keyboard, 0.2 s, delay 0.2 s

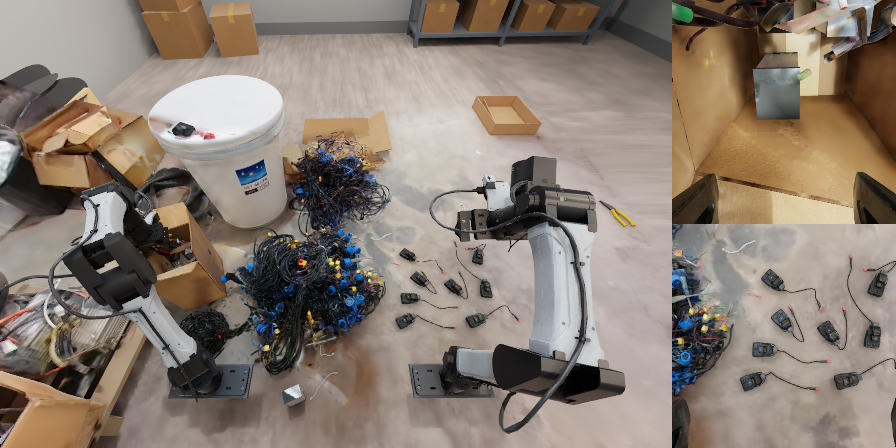R 340 511 387, 1 87 49, 100 -1 1, 98. L -576 694 450, -4 100 -2, 93 4 37, 66. Camera 1025, -1 78 62, 100 1 0

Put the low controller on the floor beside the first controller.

L> a4 f22 w3 i1 j1
